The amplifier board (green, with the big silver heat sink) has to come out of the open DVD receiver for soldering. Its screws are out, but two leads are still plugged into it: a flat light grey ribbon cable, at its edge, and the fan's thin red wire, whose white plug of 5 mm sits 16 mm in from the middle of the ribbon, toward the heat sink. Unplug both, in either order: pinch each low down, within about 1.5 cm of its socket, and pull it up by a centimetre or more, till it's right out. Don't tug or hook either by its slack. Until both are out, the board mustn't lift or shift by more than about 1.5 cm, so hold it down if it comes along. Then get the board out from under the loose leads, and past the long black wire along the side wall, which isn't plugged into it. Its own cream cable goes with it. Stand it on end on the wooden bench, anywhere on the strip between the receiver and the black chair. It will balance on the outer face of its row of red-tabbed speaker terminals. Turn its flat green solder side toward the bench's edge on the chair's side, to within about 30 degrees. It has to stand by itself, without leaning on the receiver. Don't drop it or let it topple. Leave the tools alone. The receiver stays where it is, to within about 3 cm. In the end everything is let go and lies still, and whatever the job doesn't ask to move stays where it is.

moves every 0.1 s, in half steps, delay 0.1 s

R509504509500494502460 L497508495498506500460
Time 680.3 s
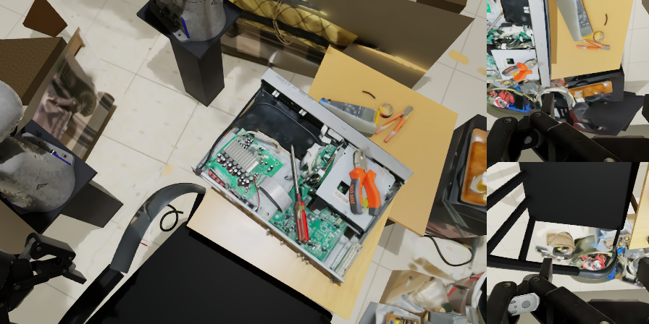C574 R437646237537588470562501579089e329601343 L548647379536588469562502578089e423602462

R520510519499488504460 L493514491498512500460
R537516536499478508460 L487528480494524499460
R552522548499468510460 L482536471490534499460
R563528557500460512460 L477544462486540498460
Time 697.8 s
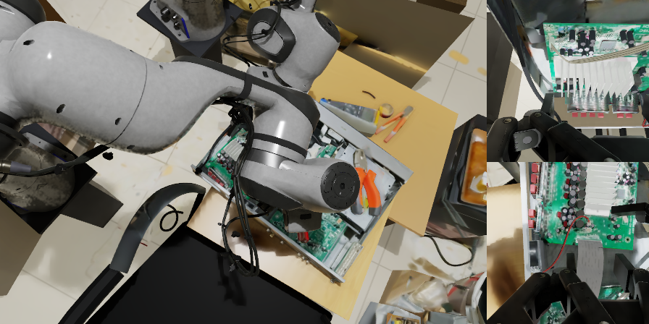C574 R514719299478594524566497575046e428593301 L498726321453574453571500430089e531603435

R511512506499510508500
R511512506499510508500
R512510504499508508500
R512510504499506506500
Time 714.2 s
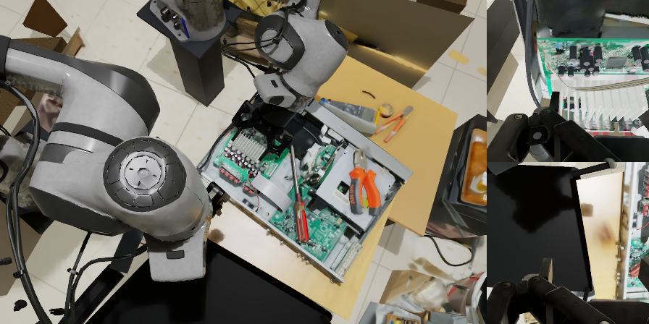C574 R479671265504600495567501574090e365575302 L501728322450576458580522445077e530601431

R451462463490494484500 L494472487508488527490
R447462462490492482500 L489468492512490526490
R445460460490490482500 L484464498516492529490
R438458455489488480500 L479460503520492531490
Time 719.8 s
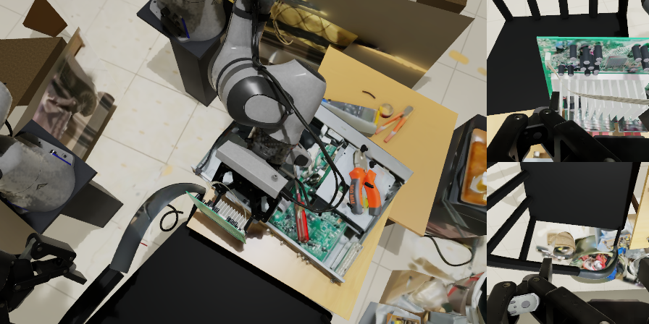C574 R437646237537588469562502579090e313607321 L492709275458564436419506559077e516593399

Re493506491 L505514466501488506490e551550483
Re493506491 L505508466499490506490
L503504466499492506490
L503500468497492504490
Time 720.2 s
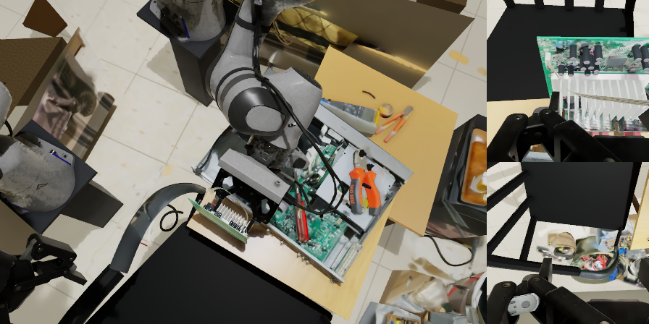C574 R437646237537588469562502579090e313607320 L493713275459565436417502555077e521598397

L504496468498494502490e530534490
L504498470498494502490
L502496470498494502490
L502494470498496502490
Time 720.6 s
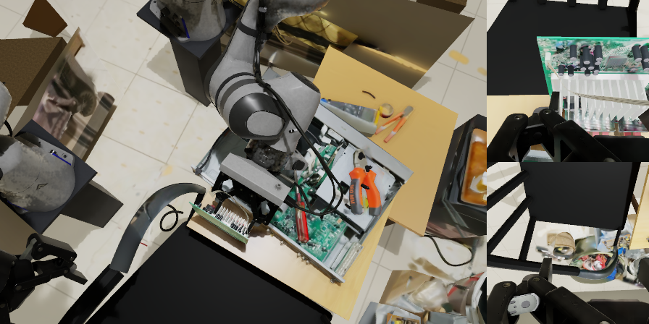C574 R437646237537588470562502579090e312607320 L493717275460565436415500553077e525602396

L502488470
L502484470e511514495
L506482473e507512495
L506482475
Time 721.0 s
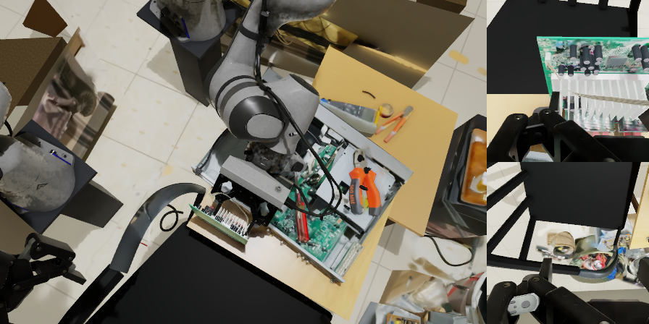C574 R437645237537588469562502579090e312608320 L492718274460565436415498552077e527605395

L503480476
L503480476
L503480478
L502486484
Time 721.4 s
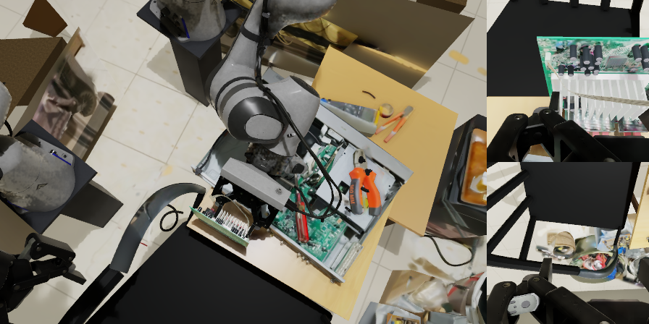C574 R437645237537588469562502579090e312608320 L493716272460565435414500552077e528606395

L499494492
hold
hold
hold
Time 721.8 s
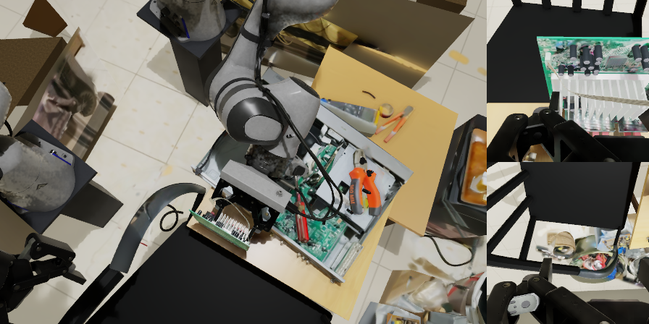C574 R437646237537588469562502579090e312608320 L493715271461564434414500551077e528606395

hold
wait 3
L502504502
L502510500
L500514500502500498490
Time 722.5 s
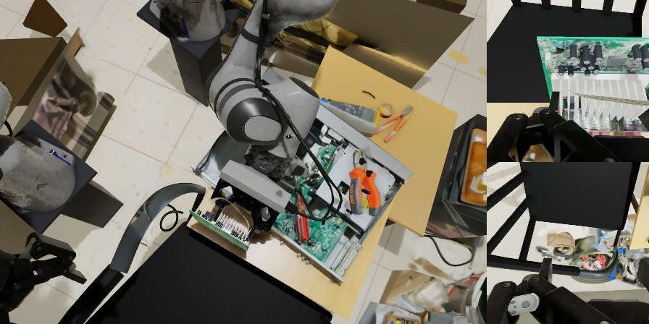C574 R437646237537588470562502579090e312608320 L493716271461564434414500551077e528606395

L500518500
L500520500e513520494
L502522498
L502522498
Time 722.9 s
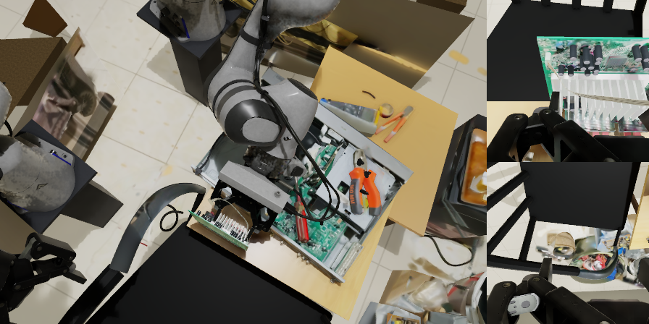C574 R437646237537588470562502579090e312608320 L493717271461565435414500551077e529608394

L502522500
L502522498
L502522498
L502518498
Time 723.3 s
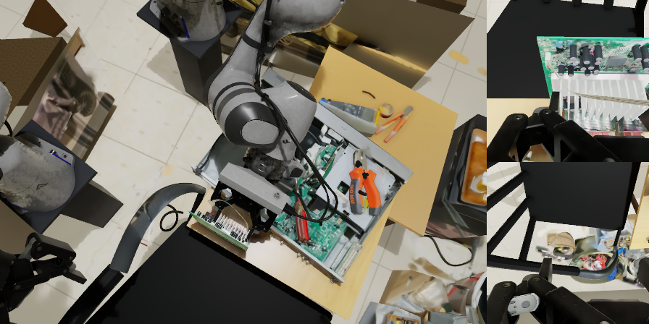C574 R437646237537588470562502579090e312608320 L492719270461565435414500551077e531611394

L500500500
L500500500500500500490
hold
hold
L500500500500500500514
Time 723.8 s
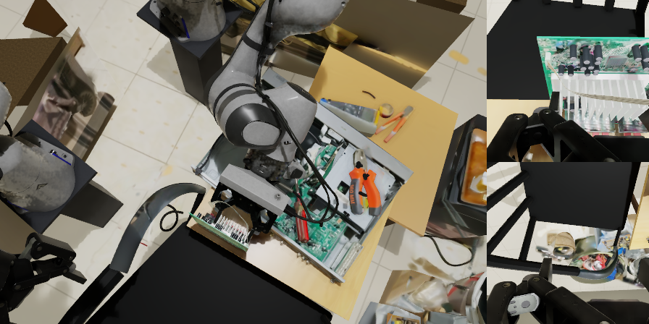C574 R437646237537588470562502579090e312608320 L493719270461565435414499551077e531611394

L500500500500500500512
L500500500500500500512
L500502502500500500506
L499506506
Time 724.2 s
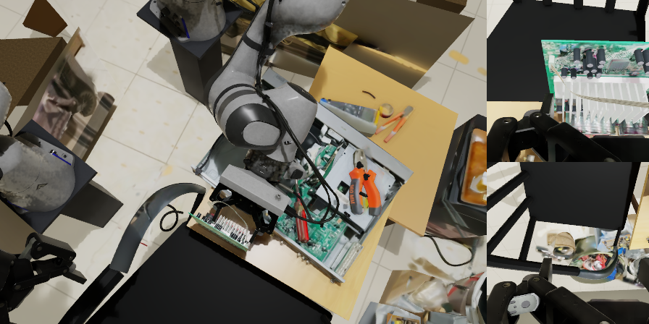C574 R437646237537588470562502579090e312608320 L493719269461565434414500551089e531611394

L499506506
L499506506
L499506506
L499506506
L499506506
L499506506
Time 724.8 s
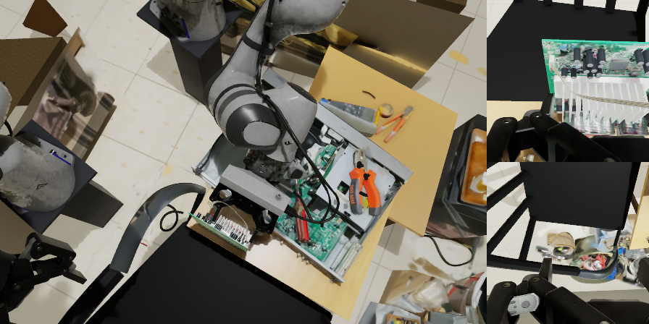C574 R437646237537588470562502579090e312608320 L493719270461565434414499550089e531611394

L503502510
L506496513
L513486524
L520476533
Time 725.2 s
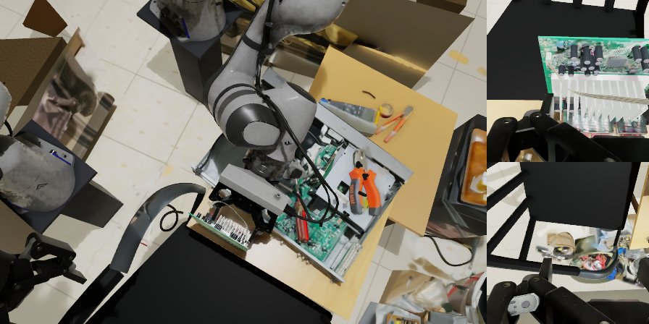C574 R437646237537588470562502579090e312608320 L492719270461565435414499551089e531611394

L529464549
L532450559
L535442570
L533442577
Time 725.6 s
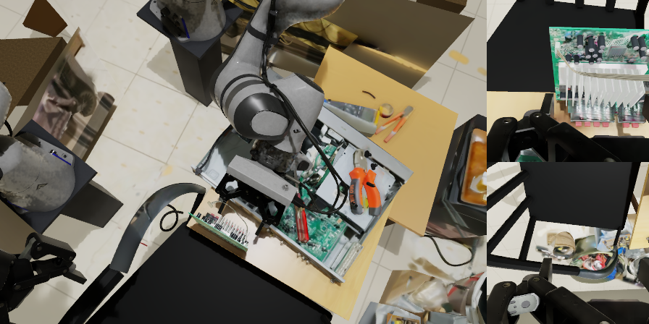C574 R437646237537588469562501579090e312608320 L497716274461564433414500550089e531607399

L530446577
L524454576506500499500
L517466567508500499500
L510474558508500499500
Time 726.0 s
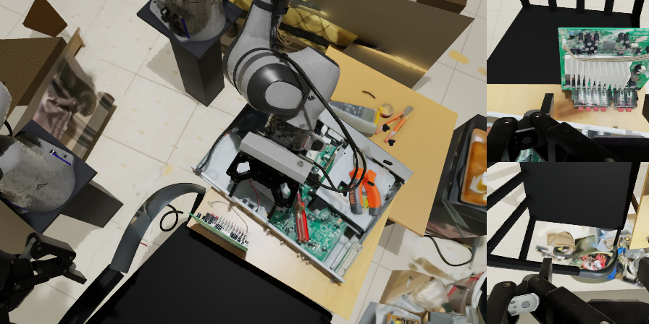C574 R437646237537588469562501579090e312608320 L503707283461562432414502551089e525597410

L502486545508500501500e454456528
L497492532508500501500
L493498523508500503500
L493500519508500503500
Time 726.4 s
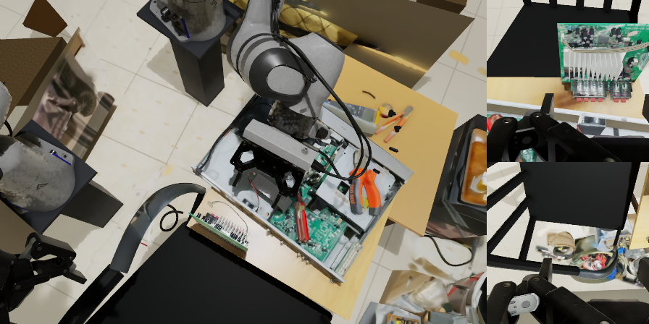C574 R437646237537588469562501579090e312608320 L504706286462563433414502550089e521593413

L494498517506500503500
L494498515
L496498514
L499500510
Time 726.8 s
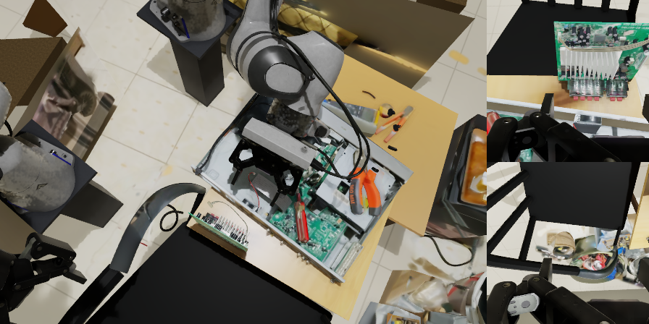C574 R437646237537588469562501579090e312608320 L503705288461564434414500550089e519592413

L499500506
hold
hold
hold
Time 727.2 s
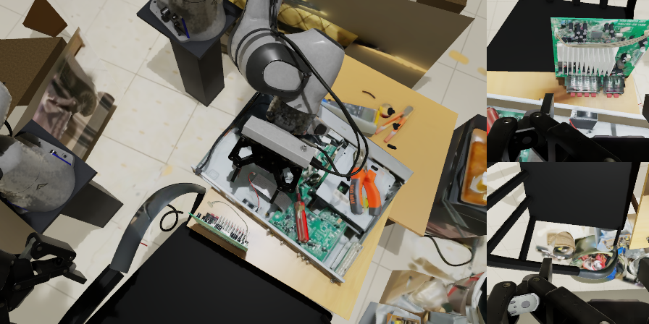C574 R437646237537588469562501579090e312608320 L503706289461565435414499550089e518591414

hold
hold
hold
hold
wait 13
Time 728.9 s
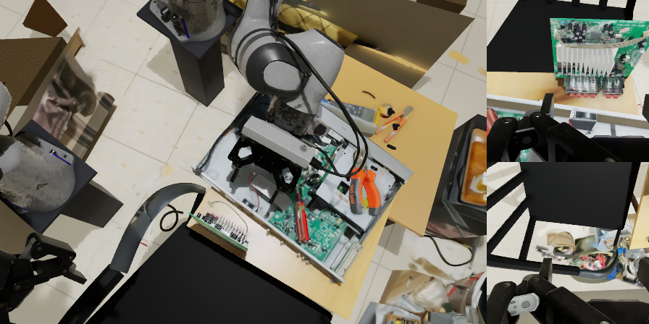C574 R437646237537588469562501579090e312608320 L503705288461565434414499550089e518591414

hold
hold
hold
hold
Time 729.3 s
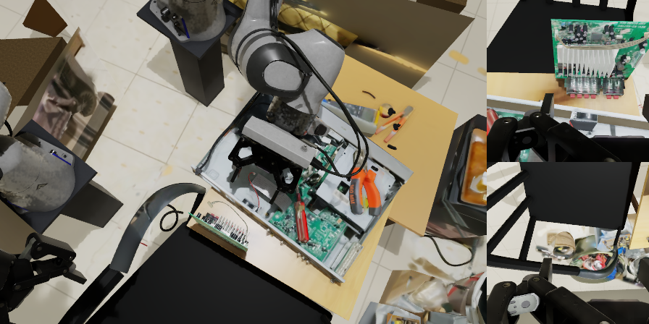C574 R437646237537588469562501579090e312608320 L503705288461565434414499550089e518591414

hold
hold
hold
hold
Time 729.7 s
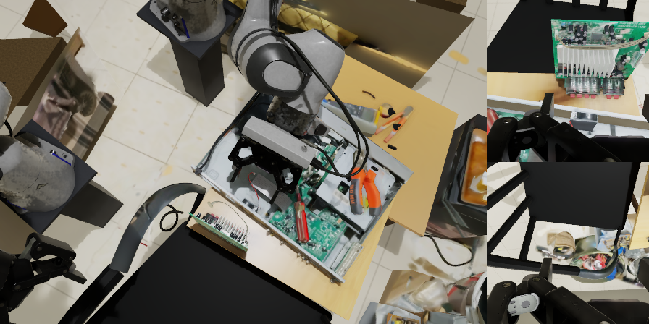C574 R437646237537588469562501579090e312608320 L503705288461565434414499550089e518591414

done
